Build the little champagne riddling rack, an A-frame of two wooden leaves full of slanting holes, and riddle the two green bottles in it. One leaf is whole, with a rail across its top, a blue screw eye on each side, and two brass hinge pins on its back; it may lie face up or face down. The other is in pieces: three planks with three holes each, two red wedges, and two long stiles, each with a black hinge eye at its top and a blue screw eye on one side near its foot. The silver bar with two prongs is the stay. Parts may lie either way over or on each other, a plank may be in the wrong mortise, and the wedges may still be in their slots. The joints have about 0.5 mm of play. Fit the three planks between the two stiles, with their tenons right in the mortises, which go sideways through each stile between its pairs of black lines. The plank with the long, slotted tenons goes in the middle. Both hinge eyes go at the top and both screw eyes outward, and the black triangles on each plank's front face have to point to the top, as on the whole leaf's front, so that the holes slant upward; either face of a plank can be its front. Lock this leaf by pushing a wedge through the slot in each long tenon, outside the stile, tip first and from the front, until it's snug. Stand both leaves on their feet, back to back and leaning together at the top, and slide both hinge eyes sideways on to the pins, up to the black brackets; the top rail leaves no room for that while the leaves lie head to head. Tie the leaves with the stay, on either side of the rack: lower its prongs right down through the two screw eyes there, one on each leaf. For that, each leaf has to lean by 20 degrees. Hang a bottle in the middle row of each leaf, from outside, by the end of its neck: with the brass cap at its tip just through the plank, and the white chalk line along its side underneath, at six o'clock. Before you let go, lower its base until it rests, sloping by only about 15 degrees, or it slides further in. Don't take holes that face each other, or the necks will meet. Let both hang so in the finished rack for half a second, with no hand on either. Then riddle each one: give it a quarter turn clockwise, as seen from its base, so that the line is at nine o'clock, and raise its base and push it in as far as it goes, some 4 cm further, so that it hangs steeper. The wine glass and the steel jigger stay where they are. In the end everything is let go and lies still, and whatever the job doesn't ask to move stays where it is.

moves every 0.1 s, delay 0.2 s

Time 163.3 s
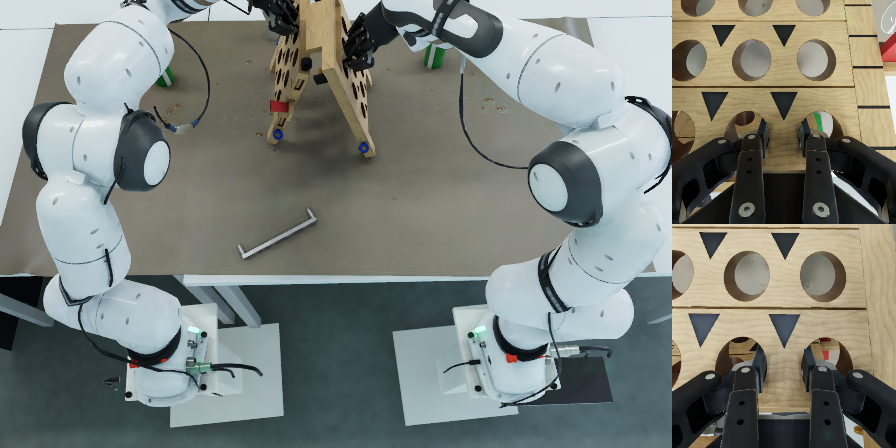C567 R497728441437578498501499400033e591657336 L477728466556583501499500600033e406668351

R501501501
R502500501
R502500501
hold
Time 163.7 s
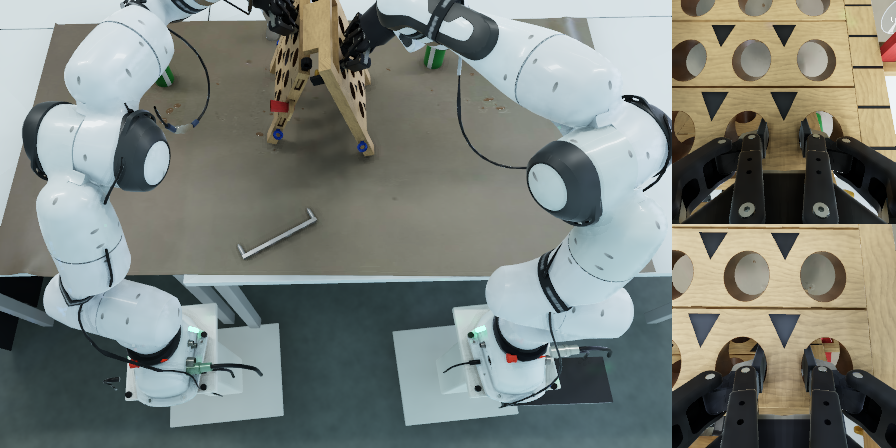C567 R496728441438578499502500400033e591657337 L477728466556583501499500600033e406668351

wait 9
R500501499 L500501500
L500503500
R499503498 L500505499500500501490
R498504498501500499490 L500508498
R497506497 L501510497499501502490
R496508497 L503510497
R496509497 L506509497
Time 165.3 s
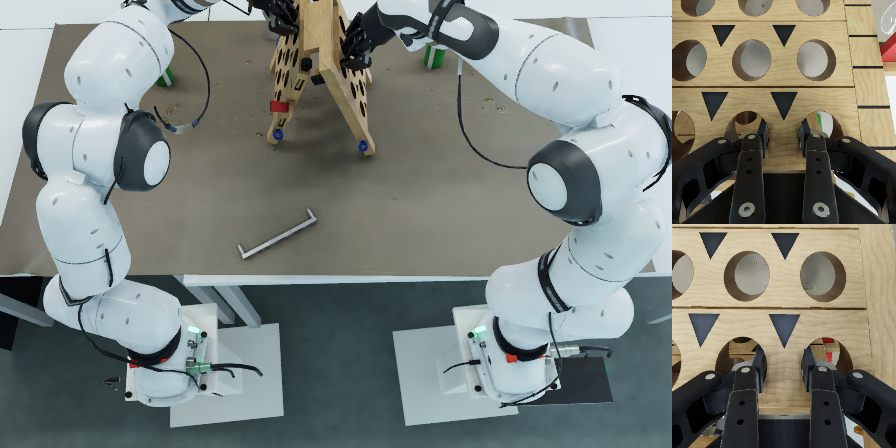C567 R497729441438579499501500400033e591657337 L477729466556583501499500600033e406668351

R496510497 L508507498
R496509497 L508506500
R497509497 L508505501
R497507498 L507505502
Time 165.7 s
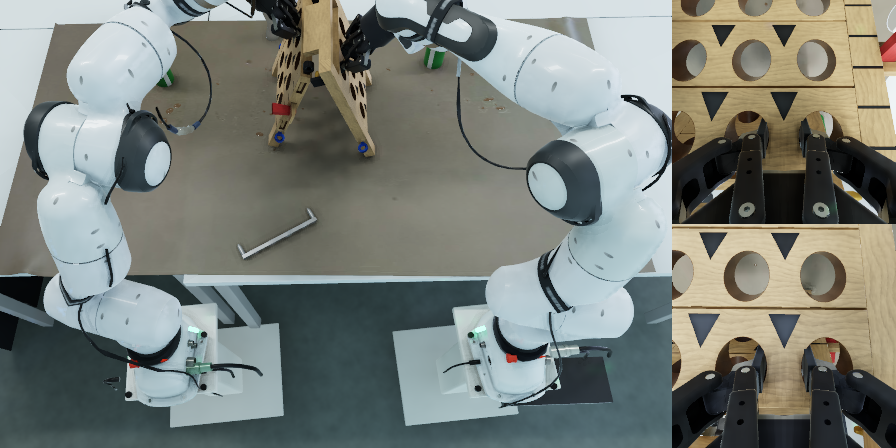C567 R496730441438579499501500400033e591657337 L479730465556583500500500600033e407668351

R497506498 L506504502
R497506498 L505504501
R497506498 L503504501
R497506498 L503503501
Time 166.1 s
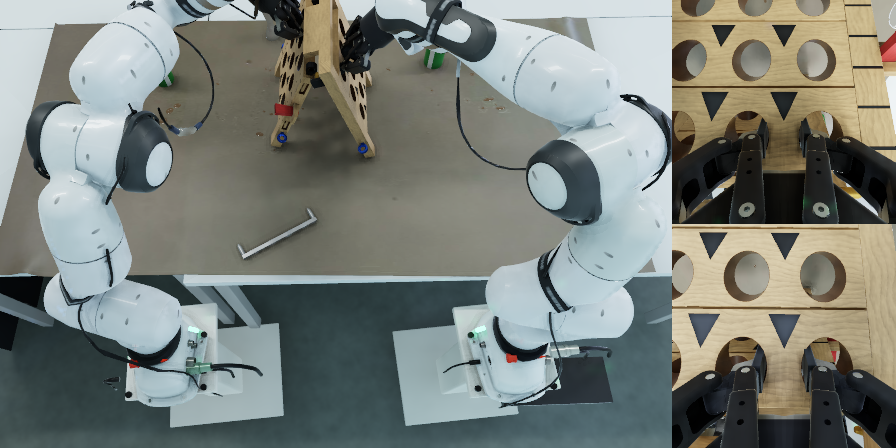C567 R496731441439579500501500400033e590657337 L480730465556583500500500600033e407668351

R498506498 L502503501
R499505498 L502503502
R500505498 L502503502
R500505498 L501502502
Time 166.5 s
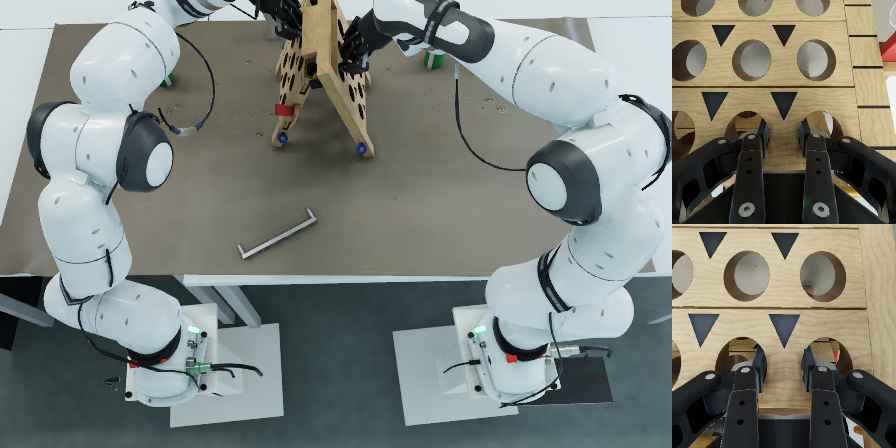C567 R495731441439579500501501400033e590657337 L481731465556583500500500600033e407668351

R501504498 L500501502
R501504498 L499500502
R501504498
R501504498
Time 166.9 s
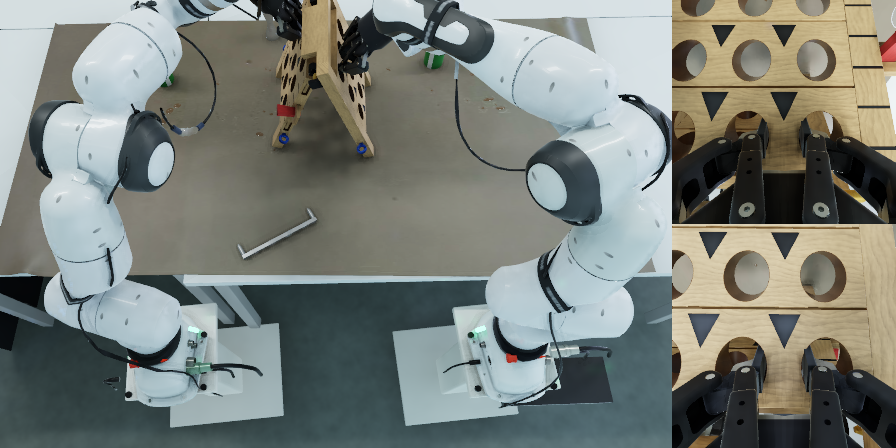C567 R495731441439579500501501400033e590657337 L481731465555584500500500600033e408668351

R501504498
R501504498
R502504498
R502504498
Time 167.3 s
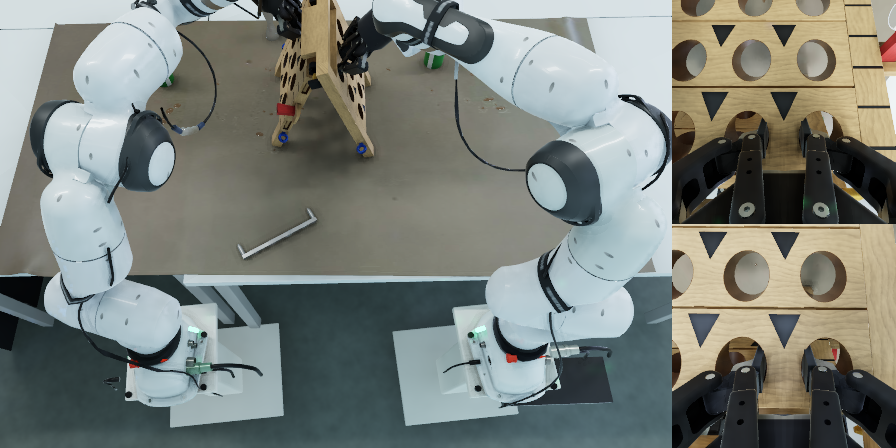C567 R495731441438579501501501400033e590657337 L481731466554584500500500600033e408669352

R502504498
R502504498
R502504498
R502504498
R502504498
R502504498 L499499499
R502504498 L500499498500500501490
R502504498 L500499497
R502504498 L501498495
R502504498 L501498494
R502504498 L500498492
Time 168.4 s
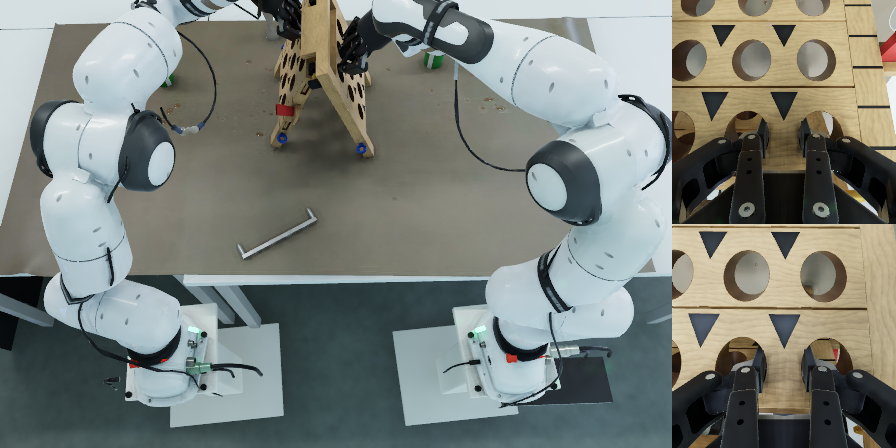C567 R495731441438579501501501400033e590657337 L481731465554584500500500600033e408669352

R502504498 L499498491
R502504498 L499498489
R502504498 L498498487
R502504498 L498498485
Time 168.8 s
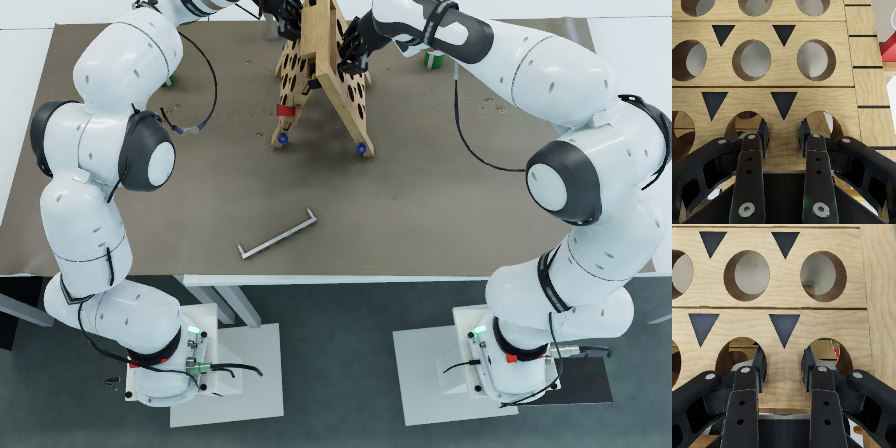C567 R495731441438579501501501400033e590657337 L481731465554584499500501600033e408669351

R502504498 L498498482
R502504498 L498498480
R502504498 L499499477
R502504498 L500500476
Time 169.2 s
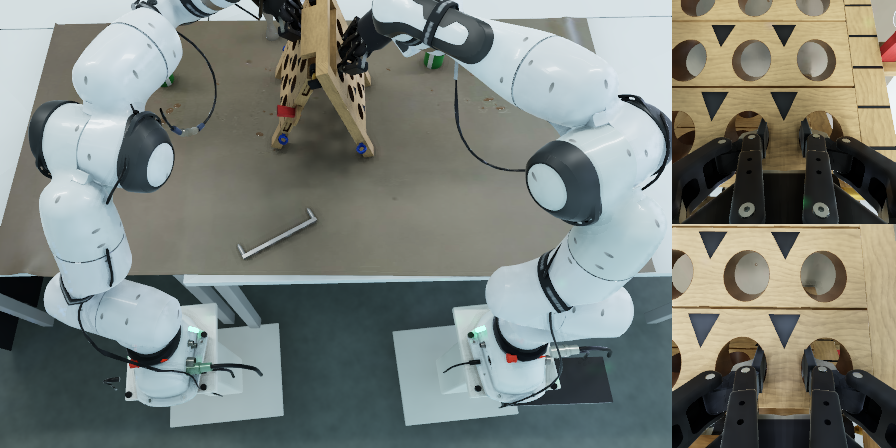C567 R495731441438579501501501400033e590657337 L481731464554584499500501600033e407668350

R502504498 L501501477
R502504498 L502501478
R502504498 L502501479
R502504498 L502500479
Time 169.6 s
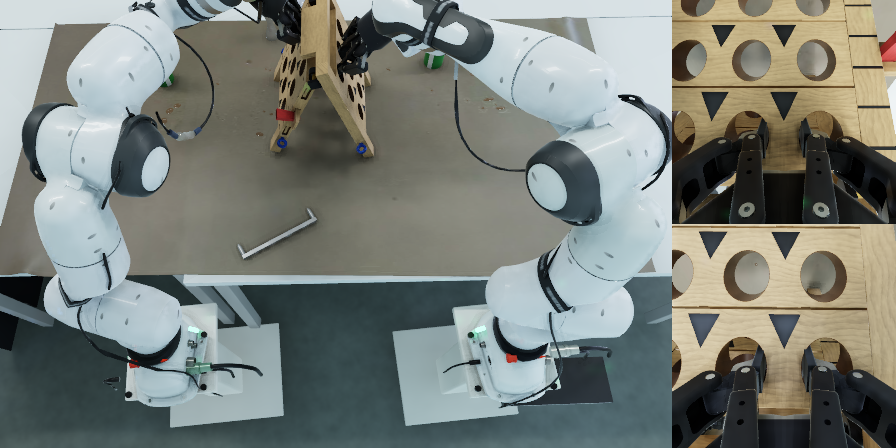C567 R495731441438579501501501400033e590657337 L481731461553584500500500600033e407666348

R502504498 L502500481
R502504498 L502500483
R502504498 L502500485
R502504498 L502500486
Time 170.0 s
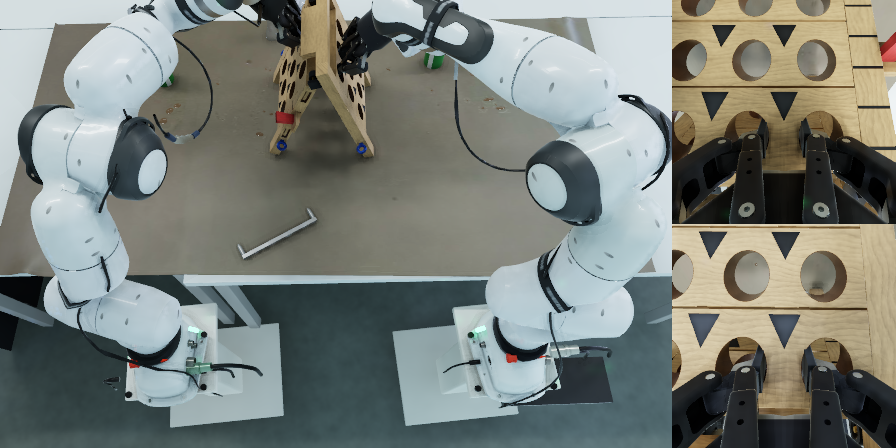C567 R495731441438579501501501400033e590657337 L481731459553585500500500600033e406665346

R502504498 L502500488
R502504498 L502500491
R502504498 L503500495
R503504499 L504501496
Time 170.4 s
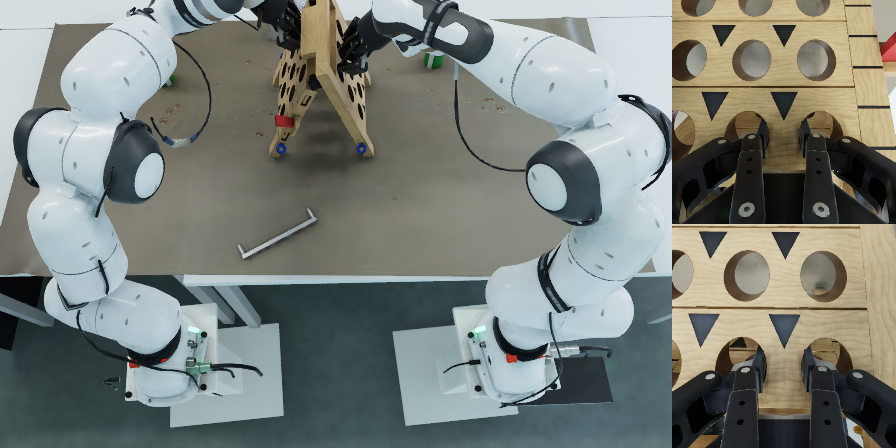C567 R495731441438579501501502400033e590657337 L481730457553585500499500600033e406663344

R503504499 L504501496
R504504499 L504501496
R504504500 L505501496
R504504500499500499521 L505501497
R504504500499500499521 L505501497
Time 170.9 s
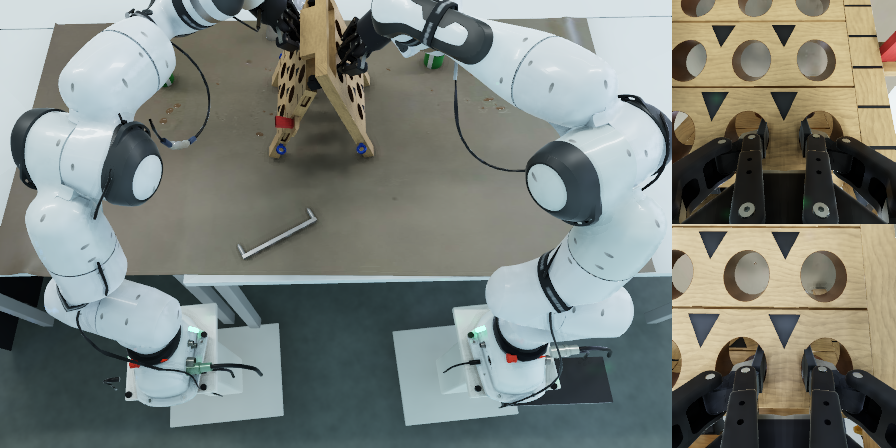C567 R494731441438579500502502400033e590657337 L480730457553585501499500600033e406663343

R504504500499500499521 L505501497
R504503500499500499516 L505501497
R503500501 L504501497
R501497502 L504501497
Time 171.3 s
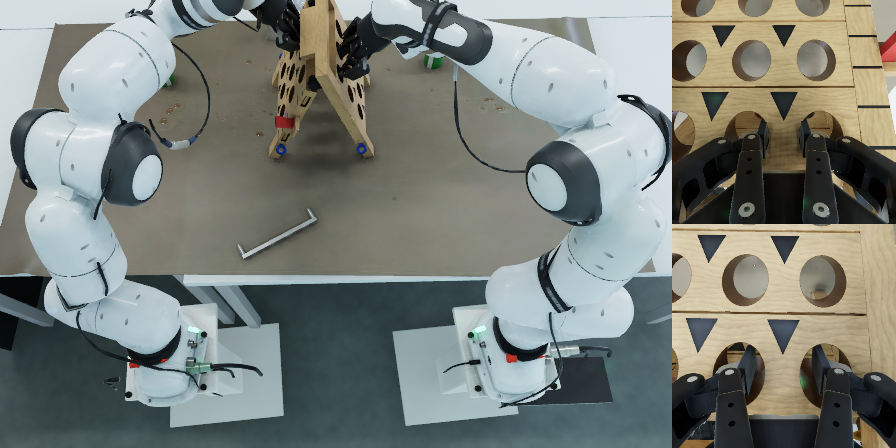C567 R495733440439579500502502400054e590657337 L481730457553585501499500600033e406663343

R500497501 L502501498
R500496500
R499496500
R499497500
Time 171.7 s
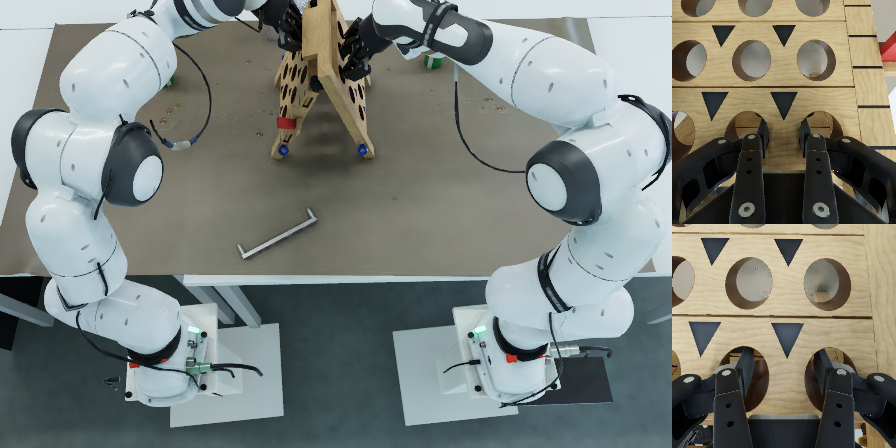C567 R496733441439579500502502400054e590657337 L482730456553584500499500600033e406663343

R500497500
R500499499
hold
hold
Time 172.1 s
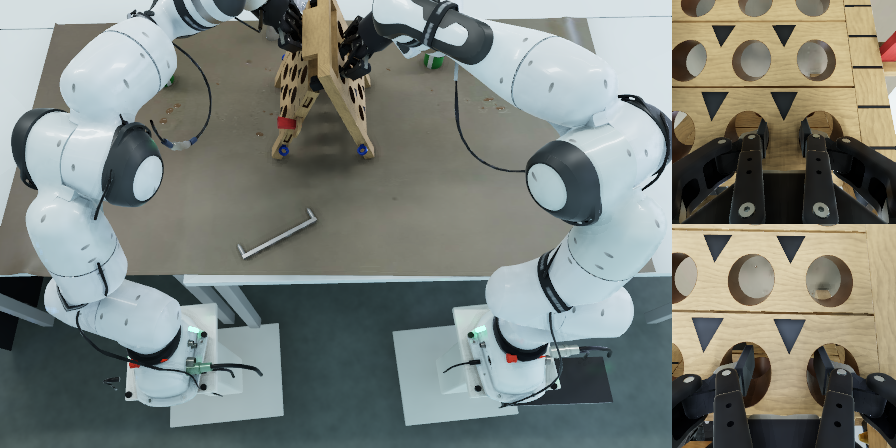C567 R495732441439579500502502400054e590657337 L482730456554584500499500600033e406663343

R501499500
R502497500
R505493500
R508489500
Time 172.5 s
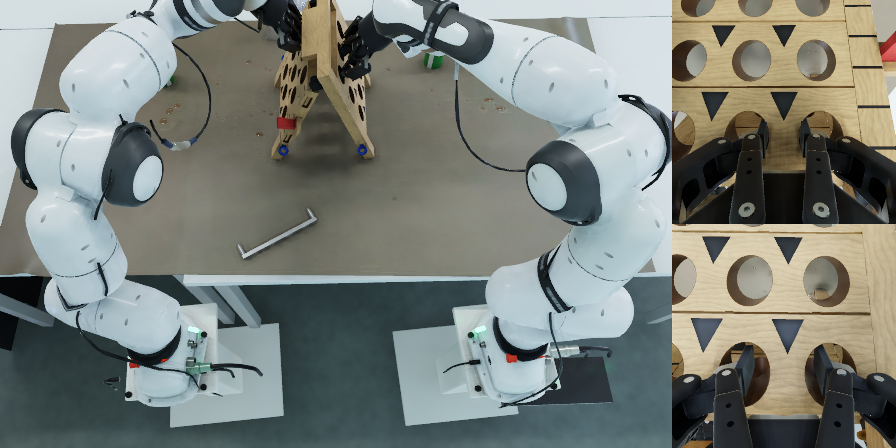C567 R496732441439579500502501400054e590657337 L481730456554584500499500600033e406663343

R514481500
R520474499
R524470498
R525468497
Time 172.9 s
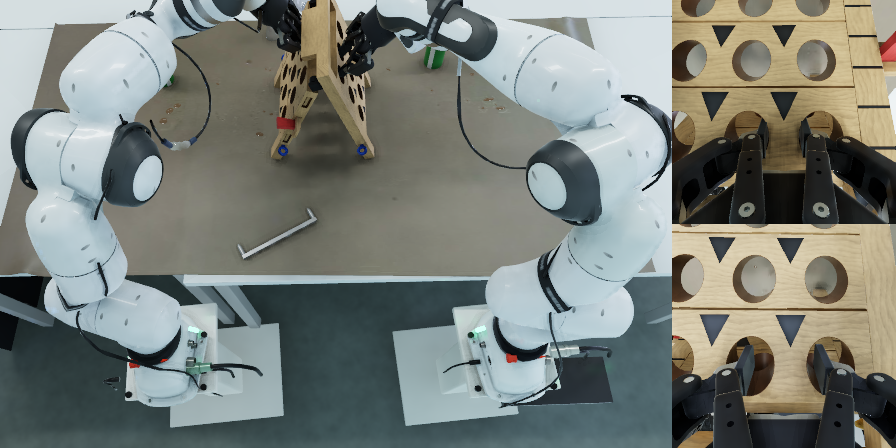C567 R498728442439579499503500400054e591657336 L481731456554584500499500600033e406663343

R520473496
R515478495
R508486495
R503492495
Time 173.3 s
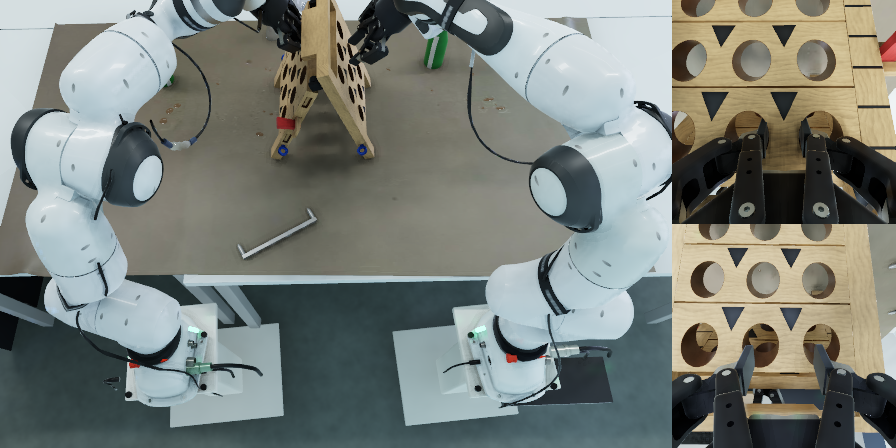C567 R505720442441581499502501400054e591656333 L481731456554584500499500600033e406663343

R501495496
R500497496
R500497496
R500496496
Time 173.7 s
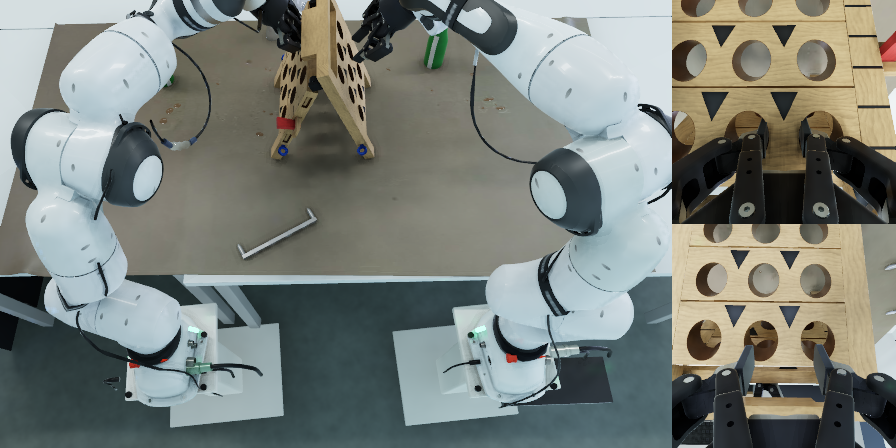C567 R506719442441581499502501400054e591655332 L481731456554584500499500600033e406663343

R499497496
R500497496
R500500496
R500501497
R500502498
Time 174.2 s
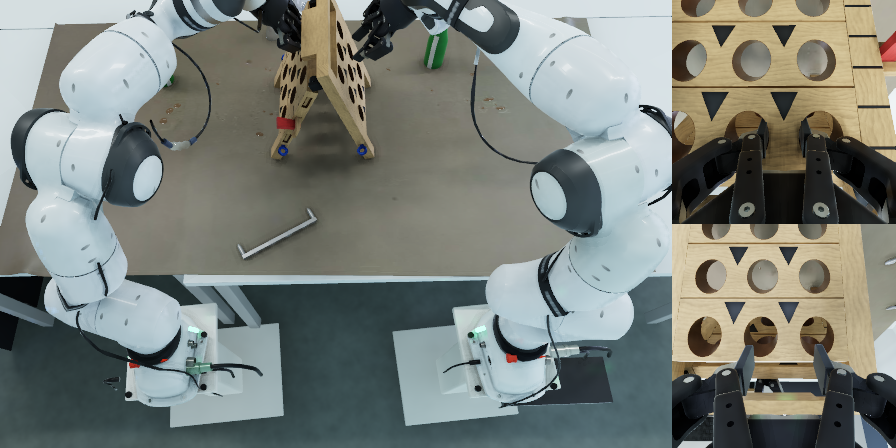C567 R506718441439580500501500400054e591655331 L481731456554584500499500600033e406663343

hold
hold
R499500502
R499499502
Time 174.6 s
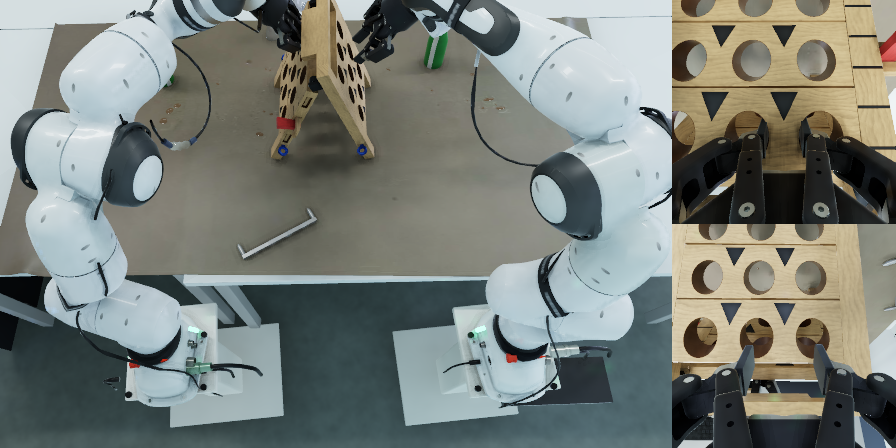C567 R506718440439580499502501400054e591655330 L481731456554584500499500600033e406663343

R498499502
R498499502
R499500502
R499500502
R499500502
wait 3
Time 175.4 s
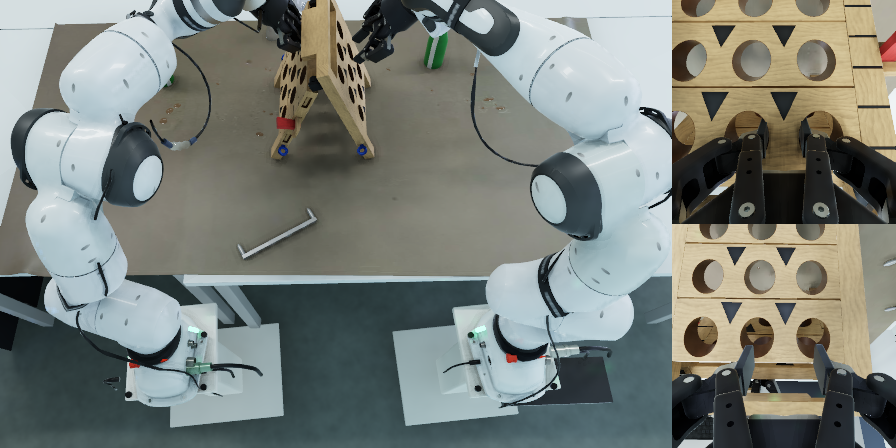C567 R506718440439579500502501400054e591655330 L481731456554584500499500600033e406663343

L500501499
L499501499
L497502499
L495502499
L492503499
L490504499
L491503499
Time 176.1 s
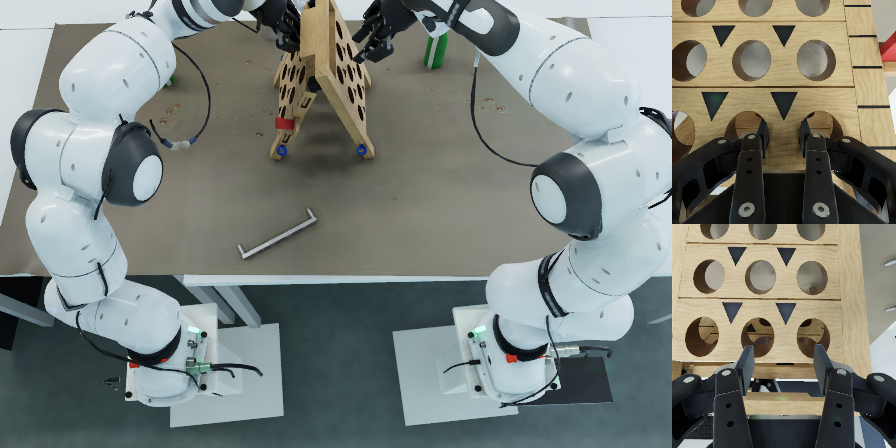C567 R506718441439579500502501400054e591655330 L480731456554584500500500600033e406663343

L492502499
L496501498
L499500498
L502498498
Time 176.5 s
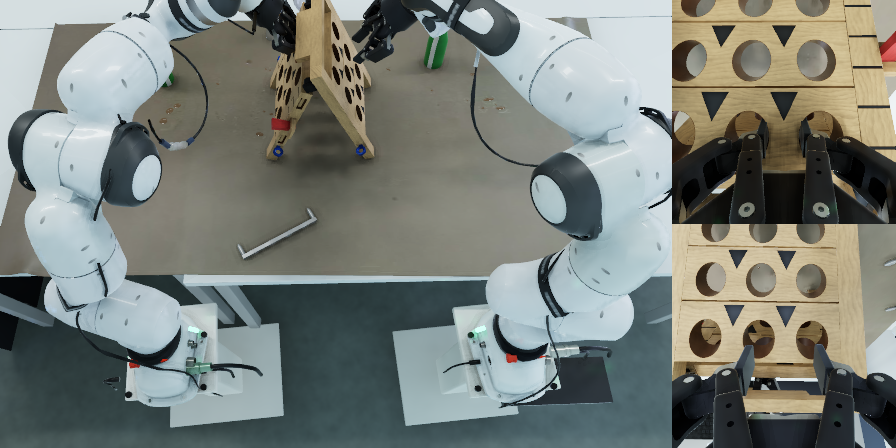C567 R506718441439579500502501400054e591655330 L478732456553585500500500600033e406663343

L505498498
L506497497
L508497497
L508496497
L508496497
L507497498
L506497499
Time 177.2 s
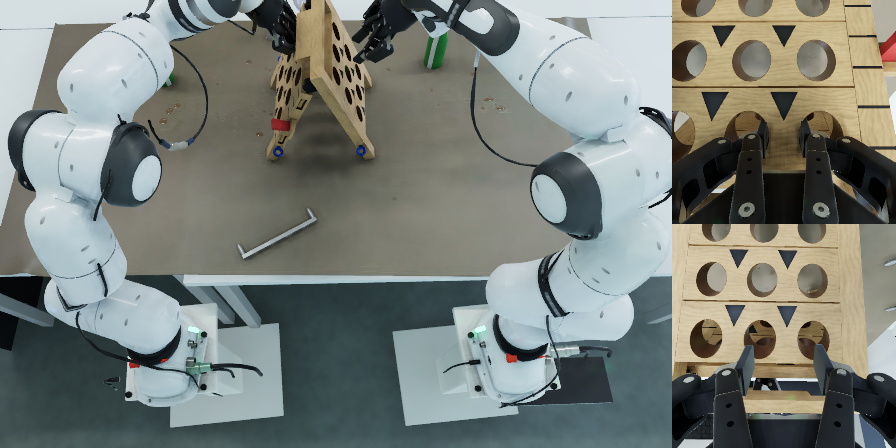C567 R506719441439579500502501400054e591655330 L479732456553585500500500600033e406662342

L505497499
L505497499
L505497499
L505497499
L505497499
L504497499
L504497499
L503498499
L501499500
L498499500
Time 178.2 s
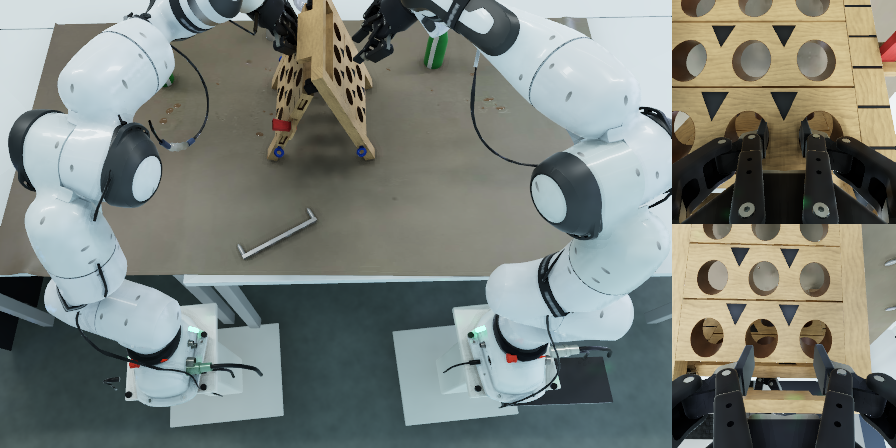C567 R506718441439579500502501400054e591655330 L479732455554584500500500600033e406662342

L497500500
L496500500
L497500500
L499499499
L501498499
L503497499
L504497498
L506496498
L506496498
L505496499
L504497500
L503497500
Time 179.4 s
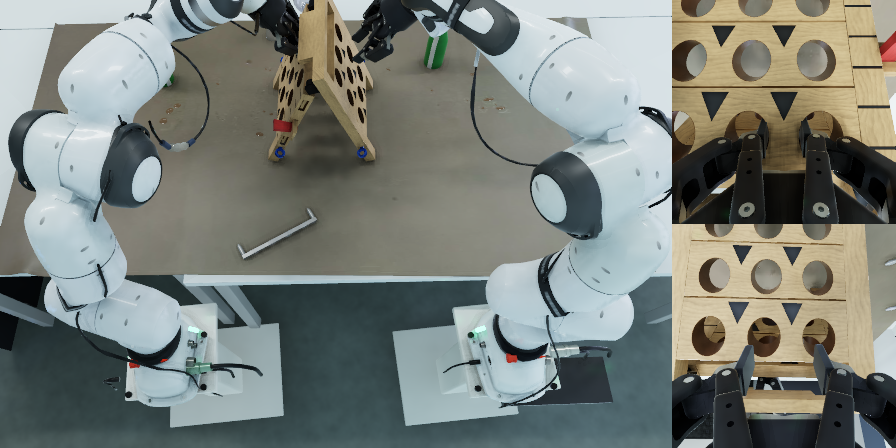C567 R506718441439579500502501400054e591655330 L480732455554584499501500600033e406662342

L503497500
L503497500
L503497500
L502497501
L502497501
L502497501
L501498501
L500498501
L497499501
L495500501
L494500501
L493501501
L494500501
L495500501
L498499500
L500498499
L501497499
L503497499
L502497499
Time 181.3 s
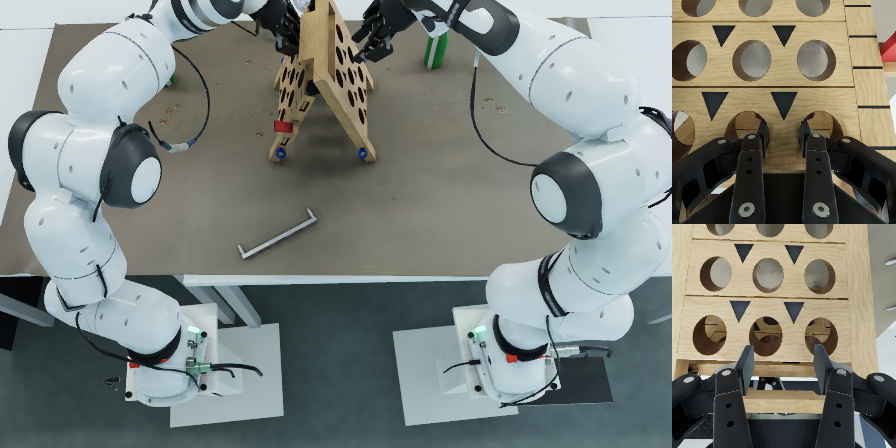C567 R506718441439579500502501400054e591655330 L481731454554584499501500600033e406662342

L501498500
L500498500
hold
hold
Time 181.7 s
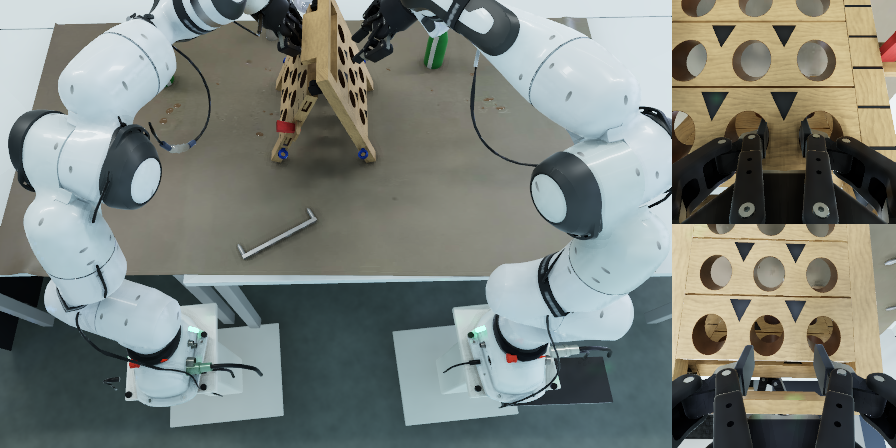C567 R506718441439579500502501400054e591655330 L482731454554584499501500600033e406662342

L499499501
L498499501
L498499501
L498499501
L497499501
L497499501
L497499502
L498499502
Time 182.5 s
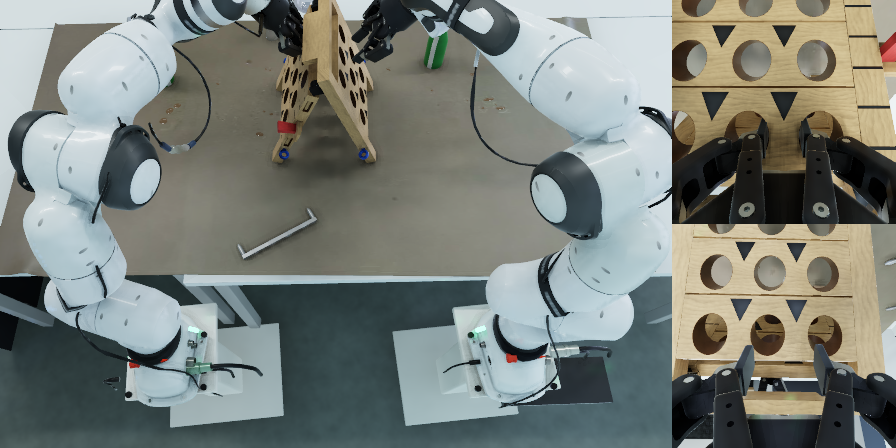C567 R506718441439579500502501400054e591655330 L482731453554584500500500600033e406662341

L499499502
L499499502
L499499502
R499493498500500499482 L500499502
R498485495500500499482
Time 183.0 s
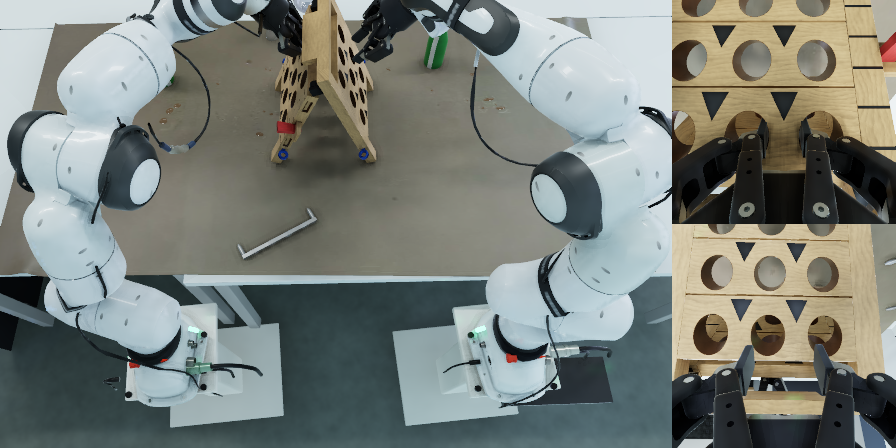C567 R506718441439579500502501400054e591655330 L482731453554584500500501600033e406662341

R495468489501499498482 L500499501
R493453483502498496500 L501500501
R489442471503497493500 L501500500500501499490
R486435461504496490500 L502500500
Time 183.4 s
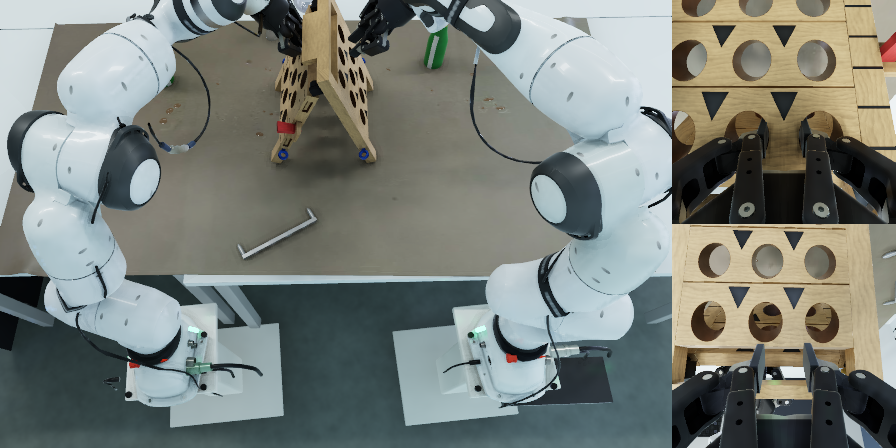C567 R503712439439579498503501400036e590655329 L482731453554584500500501600033e406662341

R479445448506494487500 L502500500500501499521
R474457439506492485500 L502500500500501499521
R467477429507489482500 L502500500500501499521
R463491424507488481500 L502501500501501499517
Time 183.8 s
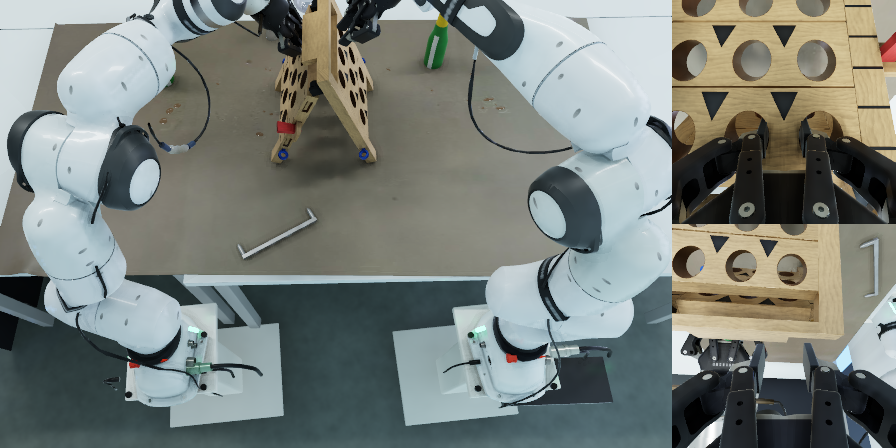C567 R496693426447585497510503401036e588654324 L482731453554584500500501600037e406662341

R461499421507487480500 L501505500
R462502420507486479500 L501508500
R463502420507486479500 L499505500
R462501422507486480500 L496500500
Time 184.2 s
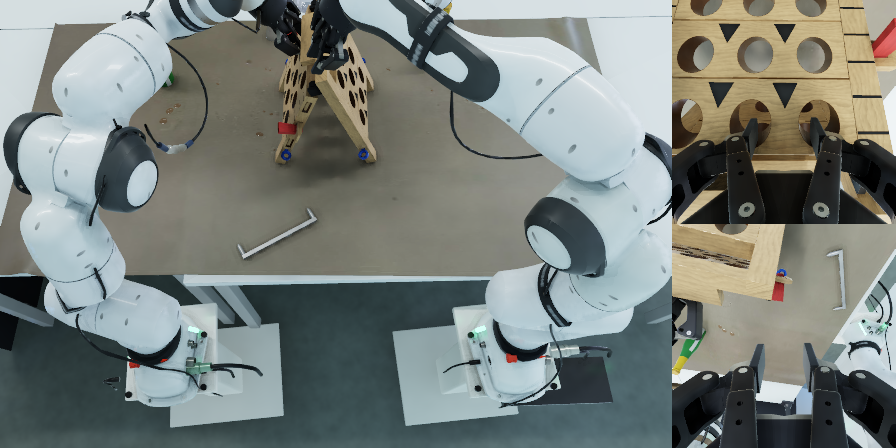C567 R483691402465594496526505403036e584653318 L481727453554584501499500600054e405661340

R463508430506487482500 L489490500
R463517437504487485500 L484483500
R469537453501490488500 L477475501500503500500
R475553465500492491500 L471472502501504500500
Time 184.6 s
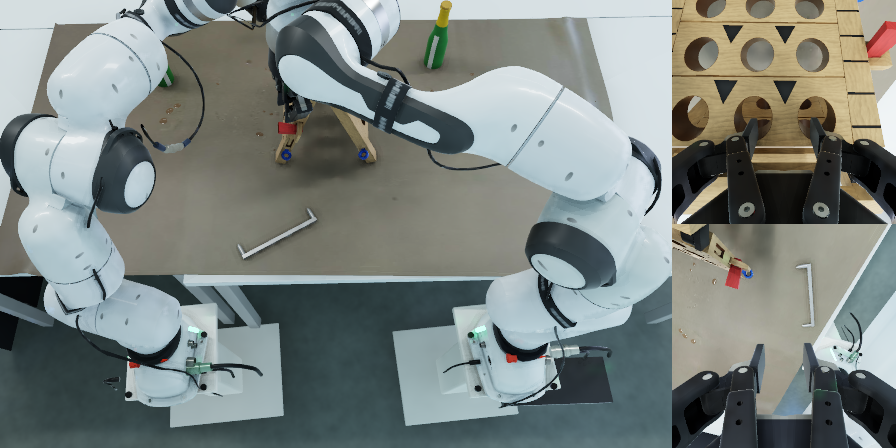C567 R472693377487599501539507408036e581653317 L479722453554584501499499600054e404660338

R483572478499494494500 L458478507506510498500
R488587486500495496500 L447485511512516496500
R492596489501497497500 L437497516522525493534
R498571493502498498500 L451508513519522494534
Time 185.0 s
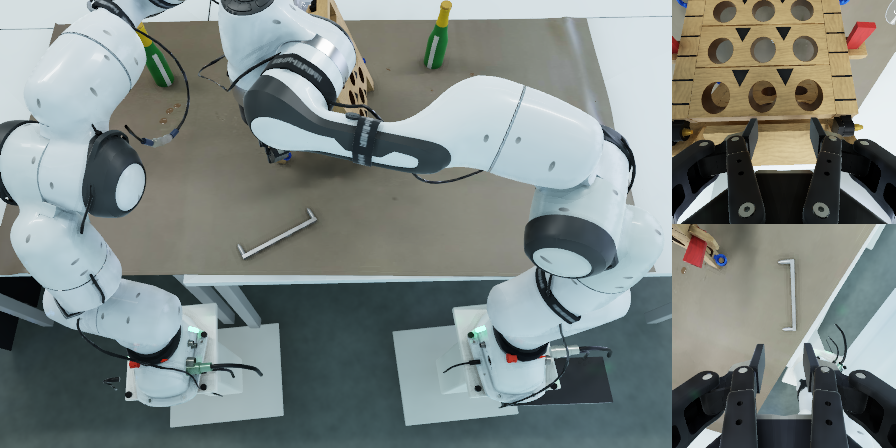C567 R465710368494600498546501411036e578655321 L469708453556583503505493600054e401658335

R499571492503498498500 L448516512523525493534
R500545495504499499500 L465520506517520495521
R498557493503498498500 L458521507524524494508
R499542495503499499500 L465521506521520495500
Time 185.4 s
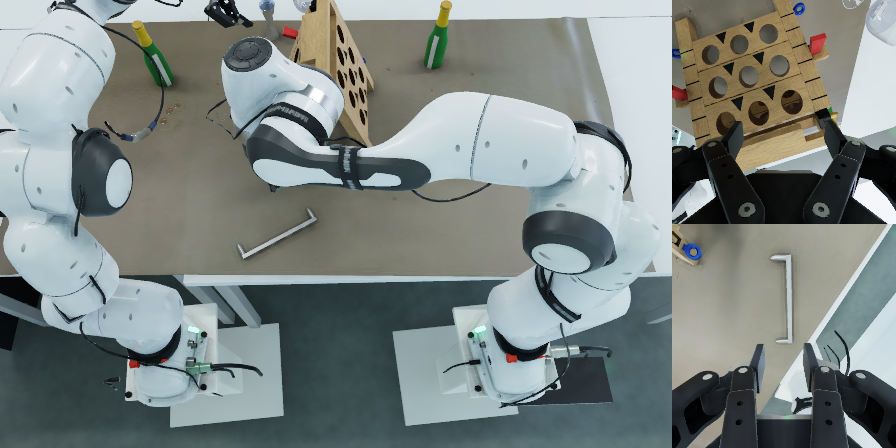C567 R464731365496600498547500412036e577655323 L453704458563577508526470592088e396657333

R497559494502498499500 L455520508527525493500
R498545496 L461520507523520495500
R497561494 L453520509529524494500
R498545496 L462520507524519496500
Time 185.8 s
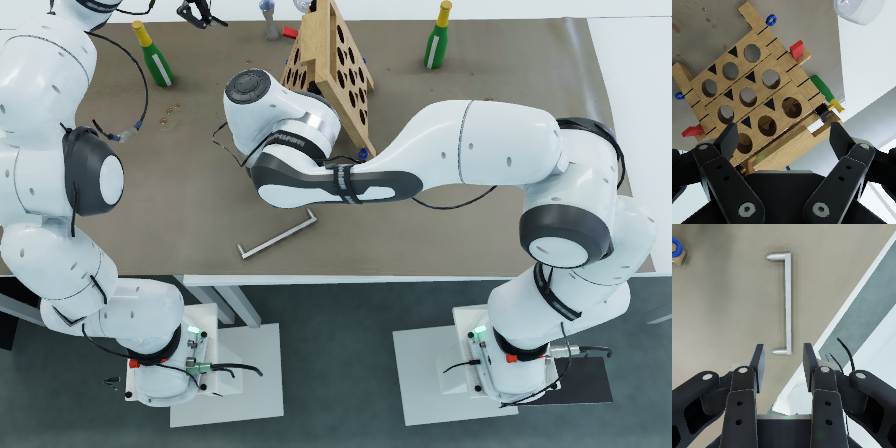C567 R463745363498600499548500412036e576656326 L442704460570571511541447574087e394657332

R497560494502499499500 L454520509530523495500
R499544496 L463520507525518496500
R498550494 L454520510532521495500
R498535496 L463521510526516497500
